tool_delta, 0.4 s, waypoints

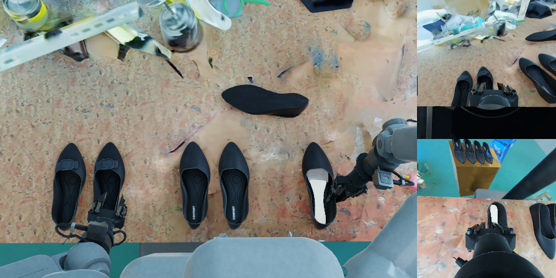R 354 1357 103, -32 87 -38, -95 -29 12, 22. L -257 1278 109, 1 78 62, 98 13 -17, 44. Camera 1388, 0 98 20, 100 0 0

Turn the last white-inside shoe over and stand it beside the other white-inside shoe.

R523517413500499500522 L500500500500500500501
